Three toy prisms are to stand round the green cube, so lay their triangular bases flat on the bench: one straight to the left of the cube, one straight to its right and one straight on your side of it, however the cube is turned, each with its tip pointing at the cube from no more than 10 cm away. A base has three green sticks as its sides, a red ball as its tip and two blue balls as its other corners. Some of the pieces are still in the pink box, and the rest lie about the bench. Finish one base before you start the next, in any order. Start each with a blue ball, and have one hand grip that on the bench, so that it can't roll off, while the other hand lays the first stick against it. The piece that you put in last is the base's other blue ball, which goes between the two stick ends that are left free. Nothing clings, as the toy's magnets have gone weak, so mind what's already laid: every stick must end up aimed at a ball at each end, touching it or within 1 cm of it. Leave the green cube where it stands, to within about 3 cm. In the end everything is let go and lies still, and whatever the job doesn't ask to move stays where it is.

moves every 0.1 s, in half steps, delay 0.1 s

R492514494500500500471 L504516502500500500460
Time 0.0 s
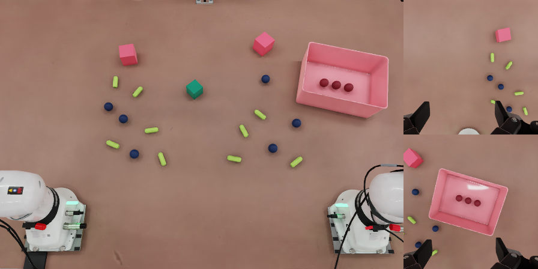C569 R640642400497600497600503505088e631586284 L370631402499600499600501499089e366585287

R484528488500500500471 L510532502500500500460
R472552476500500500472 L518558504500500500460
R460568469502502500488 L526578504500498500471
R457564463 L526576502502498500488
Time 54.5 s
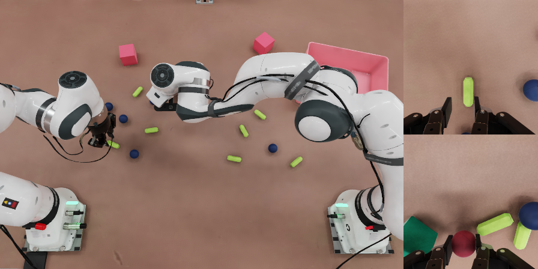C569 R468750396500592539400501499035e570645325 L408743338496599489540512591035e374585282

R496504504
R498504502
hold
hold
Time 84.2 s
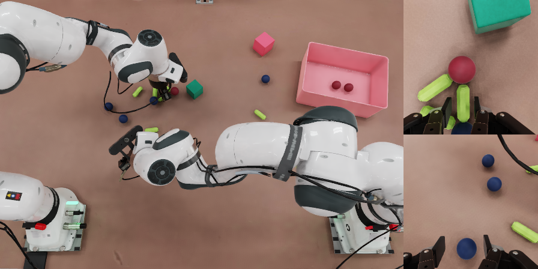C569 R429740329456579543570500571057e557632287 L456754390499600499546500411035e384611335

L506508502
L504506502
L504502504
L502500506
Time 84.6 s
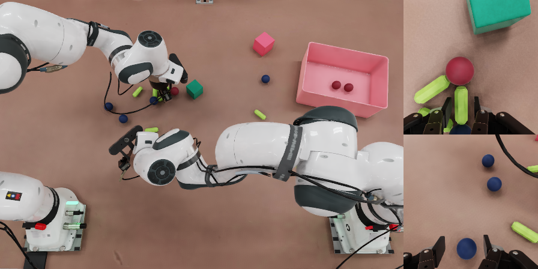C569 R429740329456579543570500571057e557632287 L456755389500600499547499411035e384612336

L502482506
L500466504
L486438498500496502500
L468412488500490502500
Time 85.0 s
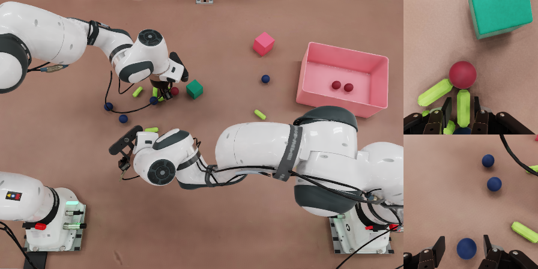C569 R429740329456579543570500571057e557632287 L457754391501600500547499412035e384612336

L436408481500480504500
L404414473500472506500
L393432464500470506500
L381452456498466506525
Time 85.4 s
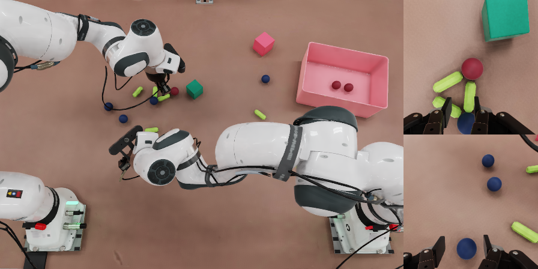C569 R429740329456579543570500571057e557632287 L453744392502600500556498417035e381606331

L381464452498464506525
L397474456500468504525
L397478458502466502511
L395478458502464502500
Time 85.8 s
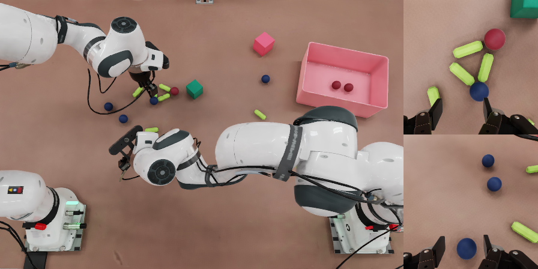C569 R429740329456579543570500571057e557632287 L440741389501600498569498428060e376600324

L403480459502468502500
L395478462502466504500
L389478460504464504500
L399480464504466504500
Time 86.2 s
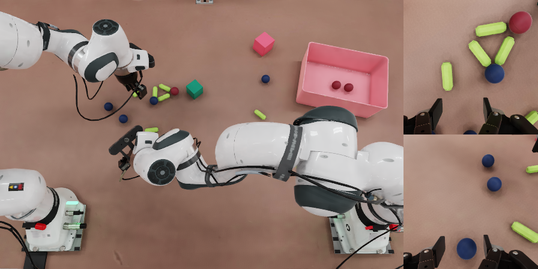C569 R429740329456579543570500571057e557632287 L428740386502600498581497441060e373596318

L393482462504466506500
L395482462504464506500
L401484464502468504500
L409488465502470504500
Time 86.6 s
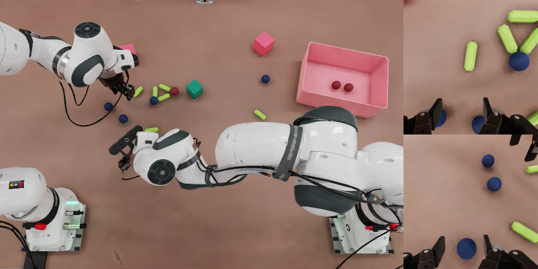C569 R429740329456579543570500571057e557632287 L416740383502600498590498456060e372593312

L419492467504476504500
L432494469504478504500
L442494471502482504500
L452492473502486504500
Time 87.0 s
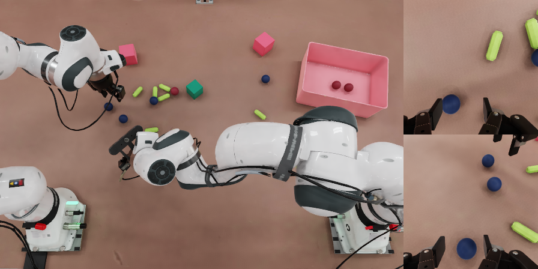C569 R429740329456579543570500571057e557632287 L407741381502600498594498467060e371591308

L460494477502490504500
L464498479502492504500
L466502479502494504500
L468506480502494504500
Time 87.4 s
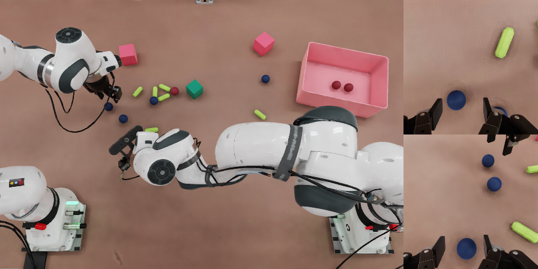C569 R429740329456579543570500571057e557632287 L404742380502600498596498472060e370591308

L468508480502494504500
L472506482
L476502484
L480500484
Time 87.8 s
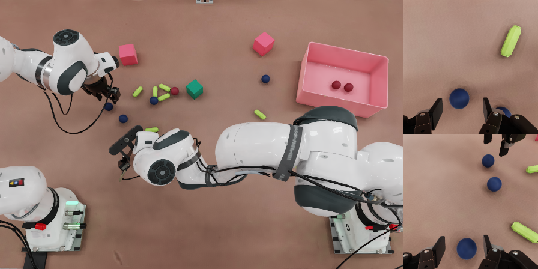C569 R429740329456579543570500571057e557632287 L403743380502600498597498475060e370591308

L480500486
L480500486
L480500486
L482498488
L484496490
L488492496
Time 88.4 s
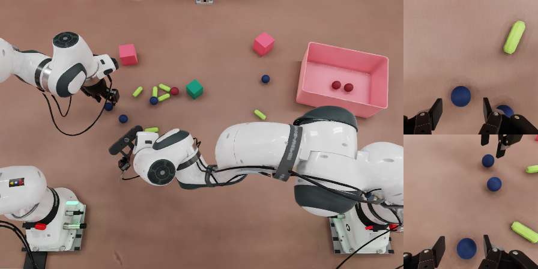C569 R429740329456579543570500571057e557632287 L401744378501600498597499475060e370591308

L492490498
L496490500
L500494500
hold
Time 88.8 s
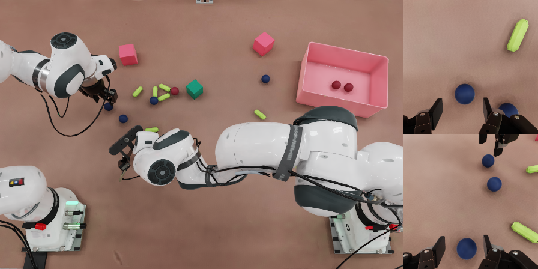C569 R429740329456579543570500571057e557632287 L400743378500600499597500475060e370590307

L504502498
L504502498
L504502498
L504502498
L502502500
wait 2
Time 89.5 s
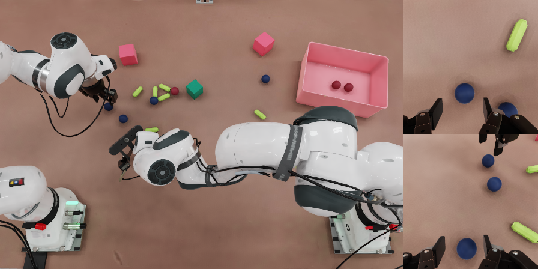C569 R429740329456579543570500571057e557632287 L400742378500600500597500475060e370590306

hold
L500518500
L500532500
L502544500
L504554502
L508554504
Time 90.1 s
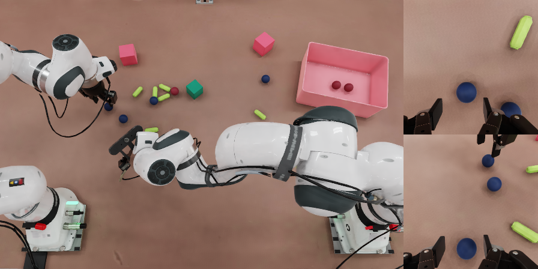C569 R429740329456579543570500571057e557632287 L399744377498600500597502475060e370590307

L512552506500500494500
L514544508500502494500
L514538510
L514532512
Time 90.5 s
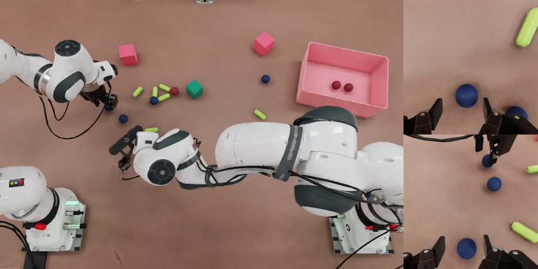C569 R429740329456579543570500571057e557632287 L399749376498600499597501475060e368592312

L514528514
L514522514
L514518514
L512516514
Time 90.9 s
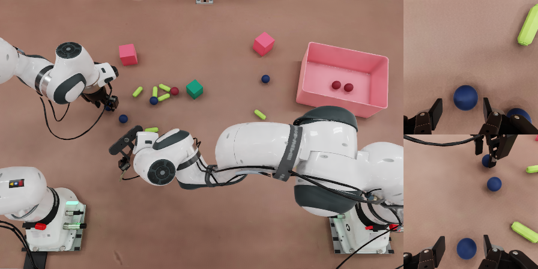C569 R429740329456579543570500571057e557632287 L399751376499600499597501474060e368593314

L512516514
L512516514
L512516512
L508512508500500498460
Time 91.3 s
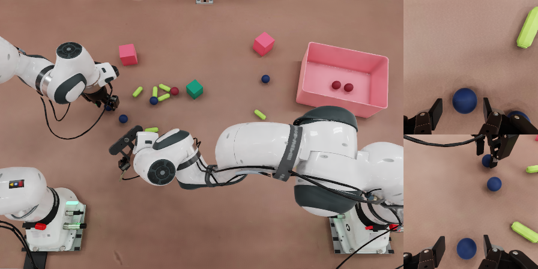C569 R429740329456579543570500571057e557632287 L399752377499600500597500474060e368594315

L504508504500500498460
L502502502500500500460
L498498500500500500460
L498496498500500500465
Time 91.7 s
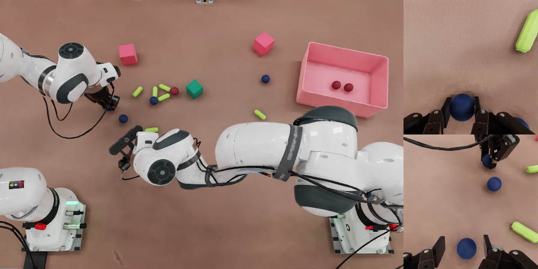C569 R429740329456579543570500571057e557632287 L401754378501600499597499474035e368595318

L498496498500500500465
L498496498500500500465
L498496498
L498496498
L498496498
L498496498
L498478498
L498460498
L514432510500490500490
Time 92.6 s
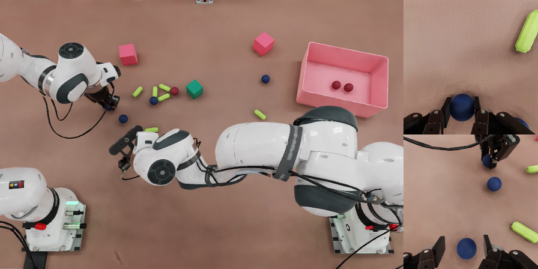C569 R429740329456579543570500571057e557632287 L401754378501600499597499474035e368595317

L526408522500482502490
L545414535500474504490
L561430543500466504490
L563454539498466502490
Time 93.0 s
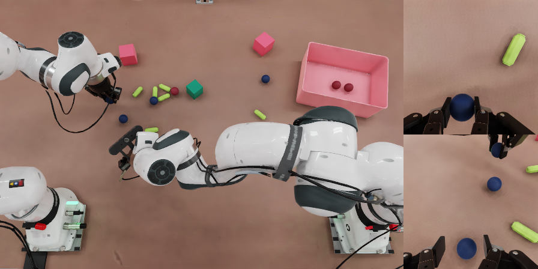C569 R429740329456579543570500571057e557632287 L405744383501600500599499483035e370593312

L573476539496462500490
L579490543496460498490
L573502543494464498490
L577512549494462498490
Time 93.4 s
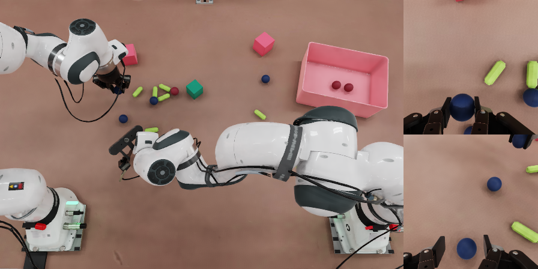C569 R429740329456579543570500571057e557632287 L415738389500600502600500502035e372593312

L577516555494460498490
L569518551494464500490
L571518555494464502490
L573516559496464502490
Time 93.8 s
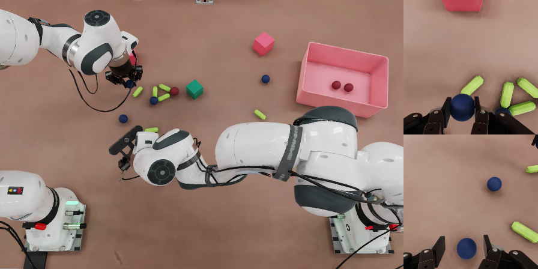C569 R429740329456579543570500571057e557632287 L426738395502600501598498521035e375596319

L567514555496466502490
L569520555496466502490
L569524555496466504490
L549524543496476504490
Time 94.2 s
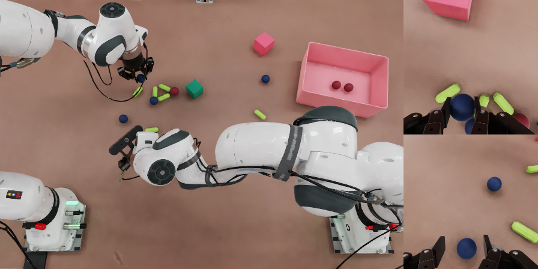C569 R429740329456579543570500571057e557632287 L436739402502600501592498538035e379601325

L545532537496478504490
L539538533498480504490
L528534526498484504490
L520538518498490504490
